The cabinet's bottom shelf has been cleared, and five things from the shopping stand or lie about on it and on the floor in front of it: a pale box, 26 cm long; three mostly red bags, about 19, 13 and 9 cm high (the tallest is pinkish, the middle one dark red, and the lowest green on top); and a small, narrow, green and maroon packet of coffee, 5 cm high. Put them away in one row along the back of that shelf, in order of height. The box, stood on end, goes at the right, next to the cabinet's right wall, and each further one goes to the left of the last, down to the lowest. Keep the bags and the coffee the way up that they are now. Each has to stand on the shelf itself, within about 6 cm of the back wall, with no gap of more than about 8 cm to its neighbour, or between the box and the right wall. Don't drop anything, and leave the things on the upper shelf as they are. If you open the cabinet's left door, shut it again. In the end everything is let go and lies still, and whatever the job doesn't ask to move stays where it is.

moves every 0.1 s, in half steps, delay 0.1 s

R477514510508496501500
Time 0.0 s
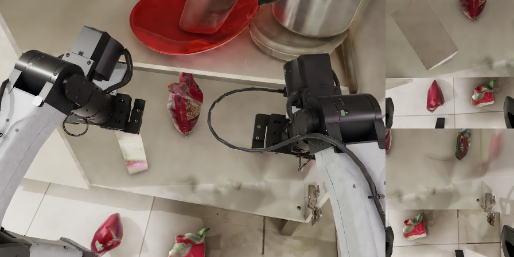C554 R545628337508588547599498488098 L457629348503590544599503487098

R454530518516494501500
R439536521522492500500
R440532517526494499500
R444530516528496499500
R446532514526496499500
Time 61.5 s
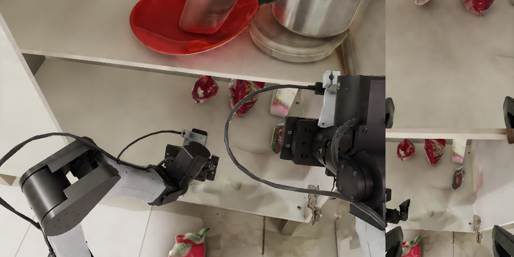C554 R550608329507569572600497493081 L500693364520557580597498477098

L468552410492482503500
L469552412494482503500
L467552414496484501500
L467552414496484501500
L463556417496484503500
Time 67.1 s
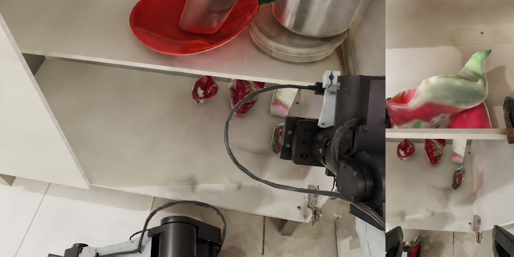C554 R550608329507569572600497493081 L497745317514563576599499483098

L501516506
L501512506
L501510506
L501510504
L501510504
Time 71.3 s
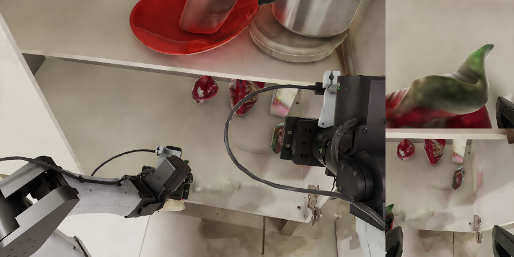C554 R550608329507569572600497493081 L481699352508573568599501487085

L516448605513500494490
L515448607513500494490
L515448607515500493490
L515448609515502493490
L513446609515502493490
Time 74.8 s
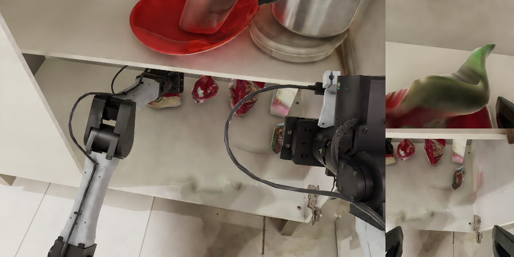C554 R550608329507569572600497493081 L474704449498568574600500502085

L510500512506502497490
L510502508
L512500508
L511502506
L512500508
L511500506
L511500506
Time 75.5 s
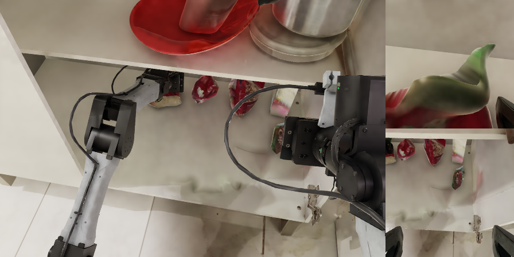C554 R550608329507569572600497493081 L474704450498566575600500502084

L511500506
L509502505
L509502503
L508502499
L506502499
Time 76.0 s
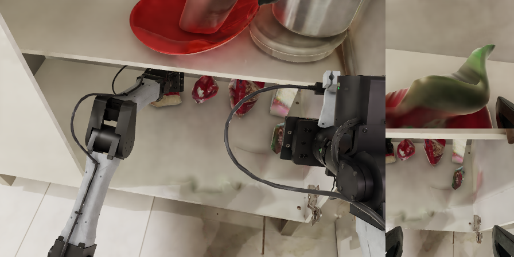C554 R550608329507569572600497493081 L474704451498565576600501502084

L504502499
L504502499
L504502499
L504502499
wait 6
L502500500500502498515
L502500500500502498515
L502502498500500498513
L495496497
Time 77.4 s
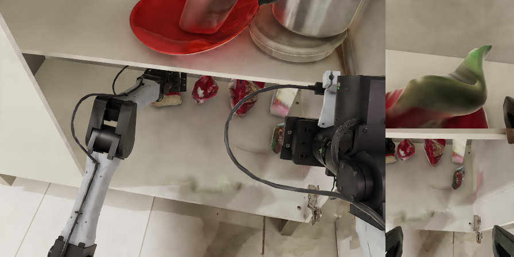C554 R550608329507569572600497493081 L475705451501565576600497501098

L492496499501498506500
L492496499501498506500
L492496499501498506500
L492496499501498506500
L493472495
L492446491
L493430471
L494408454
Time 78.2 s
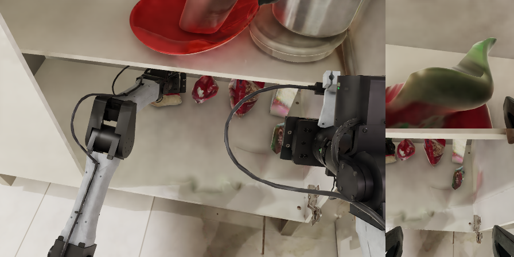C554 R550608329507569572600497493081 L474706449500568574600498501098

L500392443510502500500
L507392438514504498500
L512414431512506498500
L519438424510508498500
L527454420508508499479
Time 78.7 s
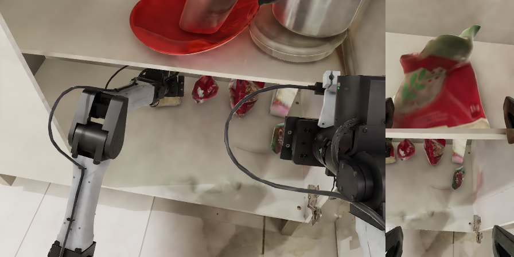C554 R550608329507569572600497493081 L474696436502566575600498499098

L531458420506508499479
L540456426508510497489
L547452433510508496500
L555456440508508497500
L561462443508508497500
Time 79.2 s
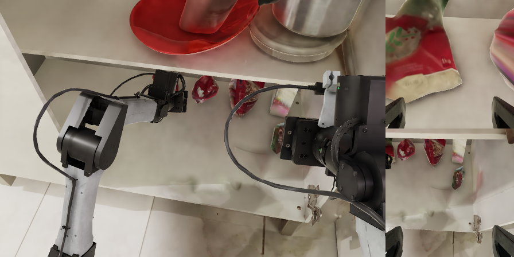C554 R550608329507569572600497493081 L481696420508566575600498492077

L564464448508506497500
L562464451506506497500
L563464455506504497500
L564462458508504497500
L566464458508504497500
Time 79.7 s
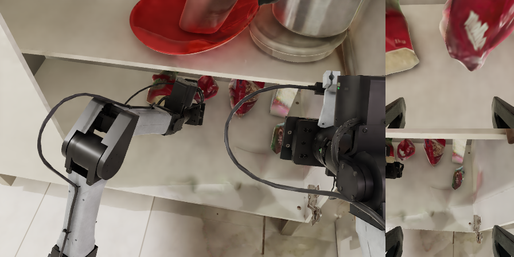C554 R550608329507569572600497493081 L495696410514567573599498483077

L566466458506504497500
L566468458506504497500
L566468460506504497500
L566470462504504497500
L569472464504506497500
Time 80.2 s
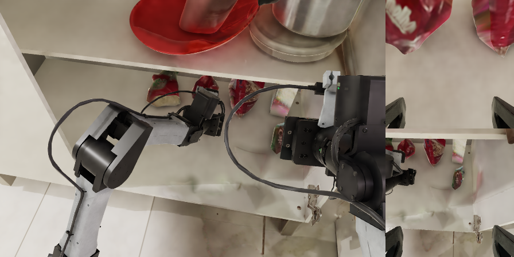C554 R550608329507569572600497493081 L509697400519567572597498476077

L572470469506506497500
L576470473508504497500
L576480471506504497500
L573492467502504500500
L569498468502504500500
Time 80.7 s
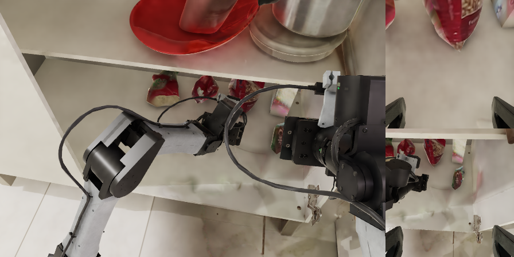C554 R550608329507569572600497493081 L524695392525566571595498469077

L571496467502504500500
L573492467504506499500
L575492467504506497500
L573492467504506497500
L573494465502504498500
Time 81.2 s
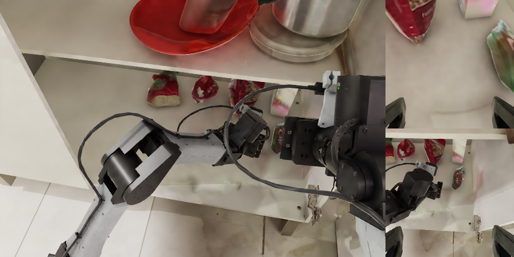C554 R550608329507569572600497493081 L539696383530566569592499461077

L549492479
L546492482504500497500
L540490485504500499500
L544492482502502500500
L534492486
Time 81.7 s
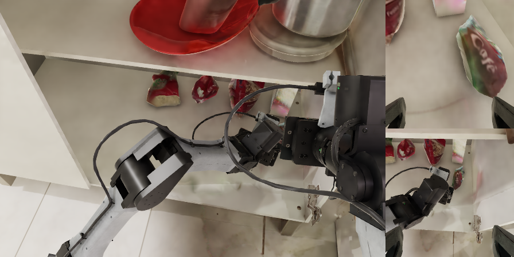C554 R550608329507569572600497493081 L549697378533566568590499457077

L531490489
L527490491504500497500
L527492491
L525492490
L525490492504500497500
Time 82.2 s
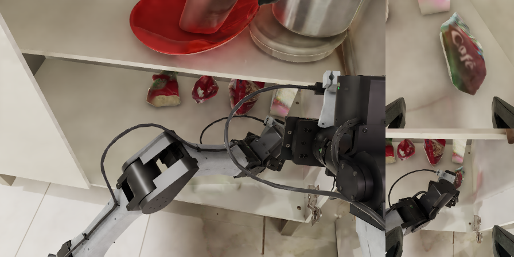C554 R550608329507569572600497493081 L553698374534566567589499455077

L523488494
L523488494502500498500
L521490494
L516490497
L512490498
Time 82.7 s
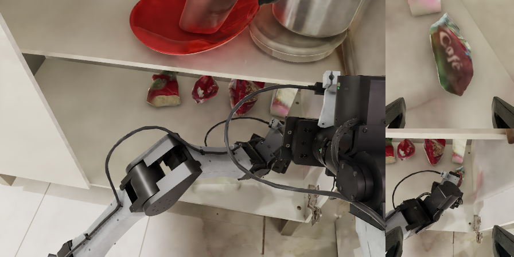C554 R550608329507569572600497493081 L557698373536566566589499454077

L508492501
L508492501
L508490501
L506492499
L504494499
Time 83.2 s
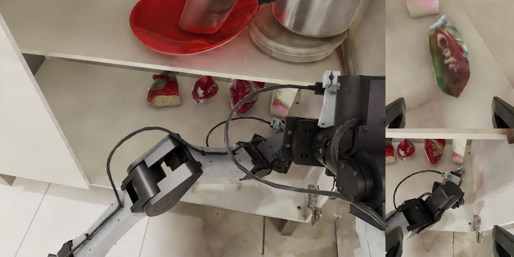C554 R550608329507569572600497493081 L558697373536565567589499454077

hold
hold
hold
hold
L509514517
L518526533500498502500
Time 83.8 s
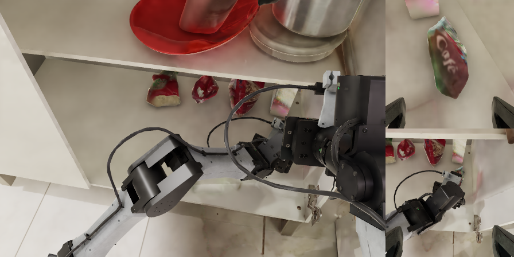C554 R550608329507569572600497493081 L558697373535565567589499455077

L522542547
L518546548
L507530541
L503522540
L505514540
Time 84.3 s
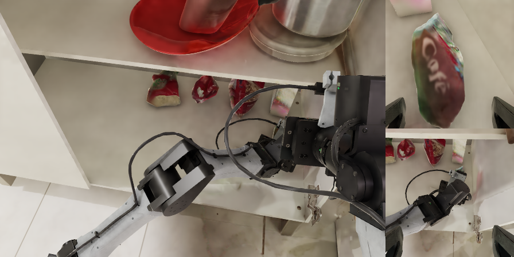C554 R550608329507569572600497493081 L564705378534565568590499456077

L506516537
L503520532
L498516523
L498512521
L499508520
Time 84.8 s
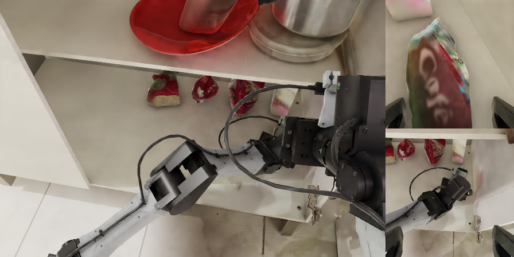C554 R550608329507569572600497493081 L566708383534565568590499456077

L500510524
L498516525
L498518525
L495514519
L495508515
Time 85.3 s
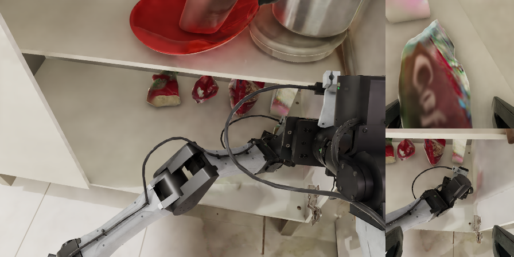C554 R550608329507569572600497493081 L568710385534565568590499456077

L494502513
L494500513
L492502512
L492504512
L492504510
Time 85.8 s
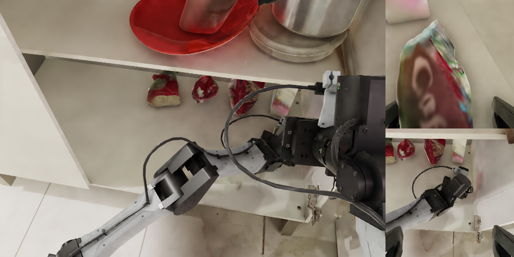C554 R550608329507569572600497493081 L568710386534565568590499456077

L495504507
L498504500
hold
hold
hold
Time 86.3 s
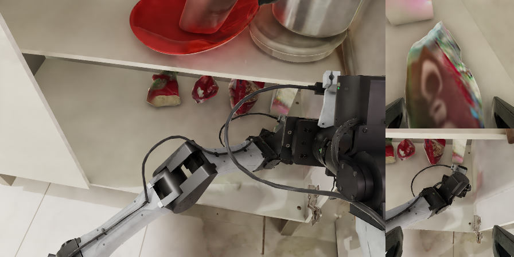C554 R550608329507569572600497493081 L567710387535565567589499455077

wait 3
L500502498500500500460
L500502498500500500460
L500502498500500500460
L500502498500500500460
L500502498500500500468
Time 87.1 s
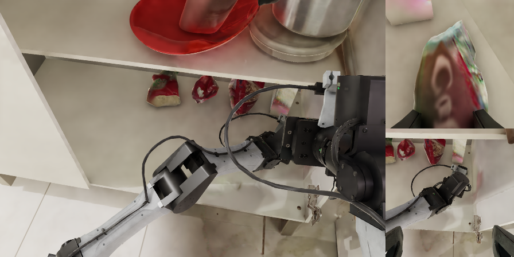C554 R550608329507569572600497493081 L567710387535565567589499455033

L500502498500500500468
L498502498500500500468
hold
hold
L498502498
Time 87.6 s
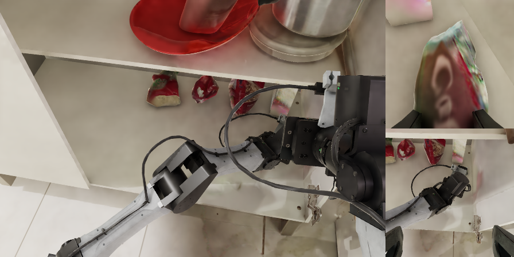C554 R550608329507569572600497493081 L567710387535565568589499455033

L498502498
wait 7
L498478498
L498454498
L484422499502498500490
L471394499504494497490
L452392502505492495490
L442388514508490490490
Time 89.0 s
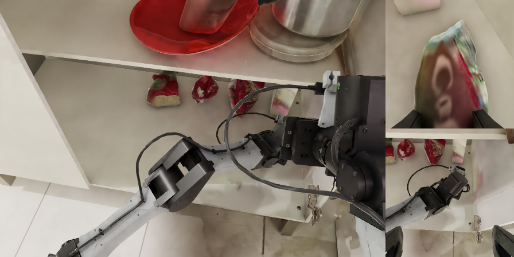C554 R550608329507569572600497493081 L561708384530570565589504455033

L435384525512486486490
L433384536515484483490
L432390538515484483490
L431398534516486485490
L429406535516486485490
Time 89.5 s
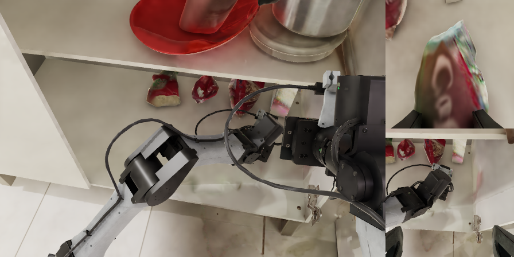C554 R550608329507569572600497493081 L545702383524572565592505460033

L429408535516486485490
L429410535516488485490
L431412534518488485490
L431414534518490487490
L432418532516492487490
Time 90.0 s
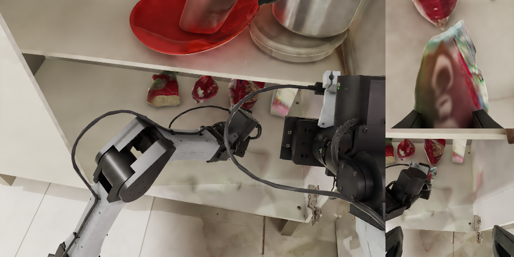C554 R550608329507569572600497493081 L526699385519571568595505468033

L431422532516492487490
L431422534516492487490
L435424534516492487490
L435426536516492487490
L434428538516492487490
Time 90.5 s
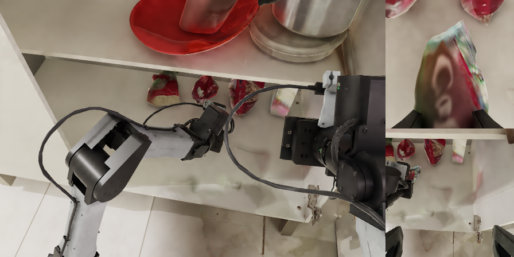C554 R550608329507569572600497493081 L509696387515570570596505474033

L432430538516494487490
L432434540516494489490
L432436542516494489490
L435438544516494489490
L435442546516494489490
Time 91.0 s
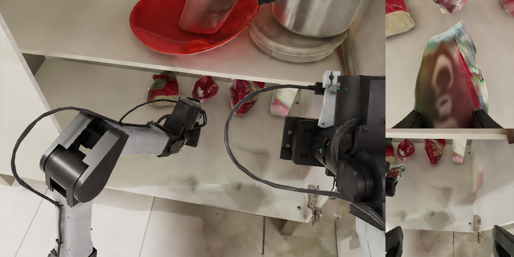C554 R550608329507569572600497493081 L491695391511570571598504481033

L435446548517494491490
L436448550515494491490
L434450550515494491490
L434448554517494491490
L436450554519496493490
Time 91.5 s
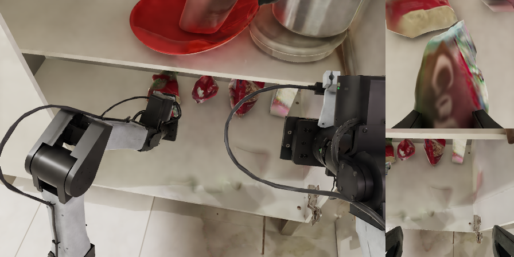C554 R550608329507569572600497493081 L474697396506571571599503488033

L437452556519496493490
L435460558517496493490
L435466558515494495490
L435476560513494496490
L436484564511496496490
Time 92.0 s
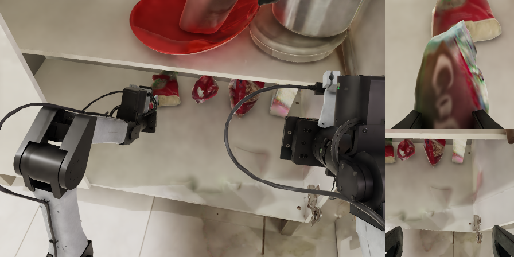C554 R550608329507569572600497493081 L458696402502568573600502496033

L437484572511496496490
L442476587516496497490
L448470598520494497490
L450470598520494497490
L460472606518494497490
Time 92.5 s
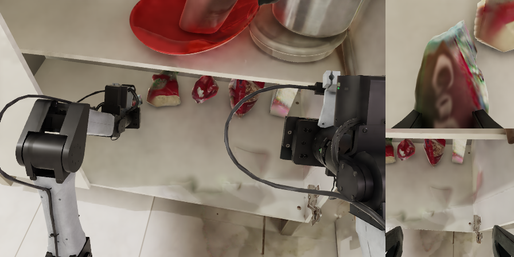C554 R550608329507569572600497493081 L444703410498570571600501502033

L469470615518494497490
L485464598518498497490
L498462594516500497490
L507462600516500499490
L511460610518500499490
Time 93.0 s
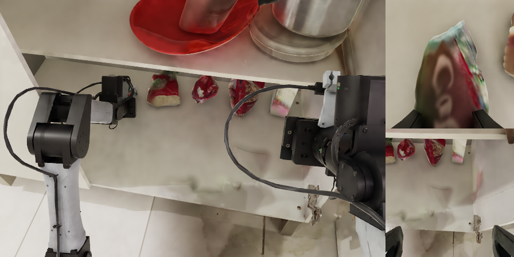C554 R550608329507569572600497493081 L440706423496570571600501506033

L513458607518502499490
L511466598516502497490
L511468587516500499490
L510468569516500499490
L507474554516500499490
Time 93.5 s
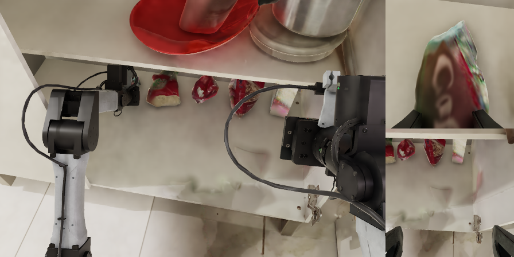C554 R550608329507569572600497493081 L441708437496569572600501506033

L508478545516502497490
L509486541514502498490
L508488537512502498490
L506492533512500498490
L507496529510500498490
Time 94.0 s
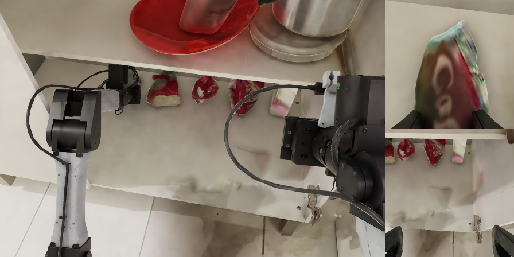C554 R550608329507569572600497493081 L441709440496568573600500506033

L507502527510500498490
L506506525508500499490
L506506523506500499490
L505504519
L507504519
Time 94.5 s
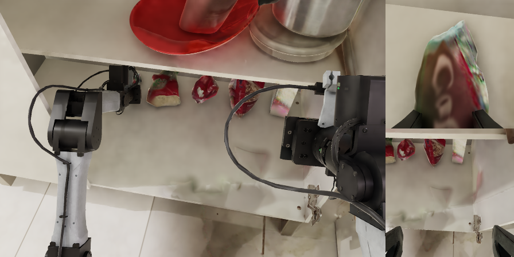C554 R550608329507569572600497493081 L441710441496566575600500506033

L507504517
L507504519
L507504519
L506504513
L505502507
L505504503
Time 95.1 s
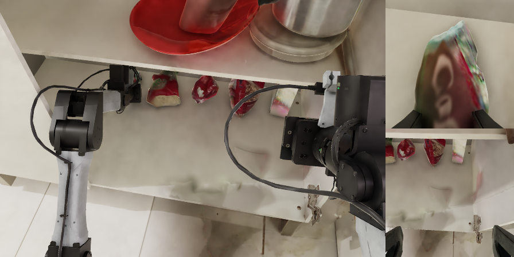C554 R550608329507569572600497493081 L441710443496565576600500506033

L504502501
L504504499
L504504499
L504504499
hold
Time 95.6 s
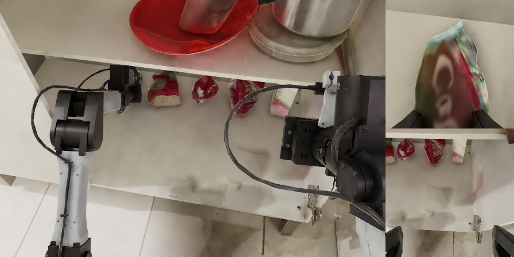C554 R550608329507569572600497493081 L441710444496564576600500506033

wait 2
L502502498500500500535
L502502498500500500535
L502502498500502500526
L496484503
L494480503
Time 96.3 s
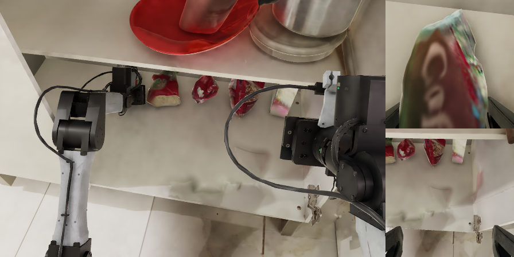C554 R550608329507569572600497493081 L442713443496566575600500505066

L494480503
L495464483
L494450463
L497434446
L501420445508502499500
L510406450514506498500
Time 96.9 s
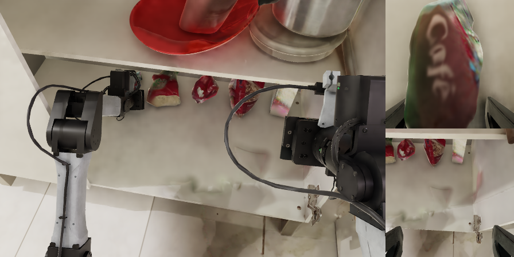C554 R550608329507569572600497493081 L442712435496568573600500505066

L518404450516508499500
L527412447518512499500
L535420443518514499500
L536428439518516499500
L536430439518518501500
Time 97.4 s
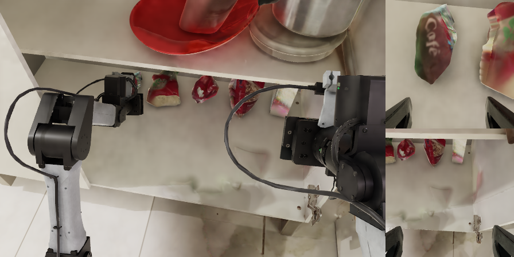C554 R550608329507569572600497493081 L445701422502563578600498500066

L538430439520518501500
L538430439520518501500
L540434438520518501500
L540436438522518500500
L536440441520518501500
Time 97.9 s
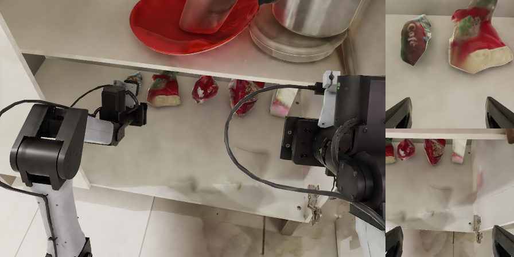C554 R550608329507569572600497493081 L452692409511554583599497489066

L532448448518516499500
L527452457516514499500
L518462475512510500500
L517464479513508502500
L513464480513506502500
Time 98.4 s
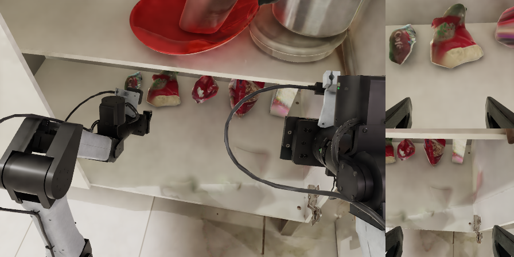C554 R550608329507569572600497493081 L456687400519548586598496481066

L514464477513506502500
L511464482512506500500
L509466484512504500500
L509468484510504500500
L511468484510504500500
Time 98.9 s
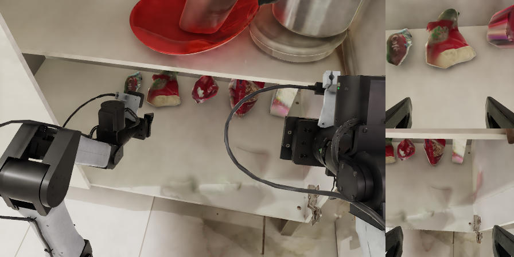C554 R550608329507569572600497493081 L458686396521545587597496478066

L510466486512504500500
L507470491510504500500
L503474495508502501500
L504476497507502503500
L504476497507502503500
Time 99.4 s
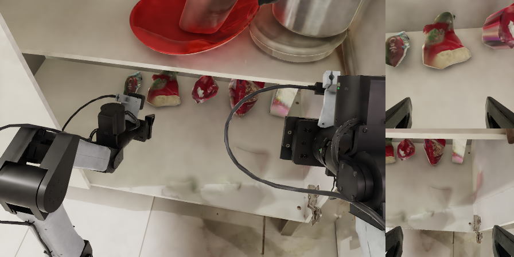C554 R550608329507569572600497493081 L459684394523543588597496477066

L502476498509502503500
L502478498506502501500
L502484498
L502488500
L502496500
hold
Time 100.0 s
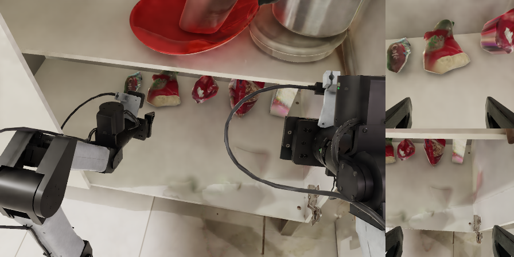C554 R550608329507569572600497493081 L459681394523540589597497476066

hold
hold
hold
hold
hold
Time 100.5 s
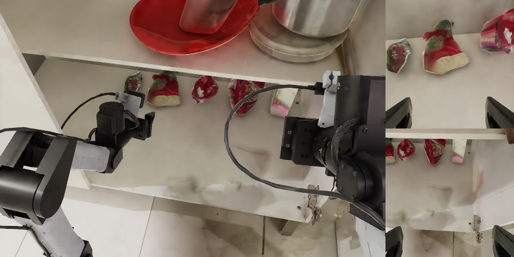C554 R550608329507569572600497493081 L460681394523540589597498476066

hold
hold
hold
hold
hold
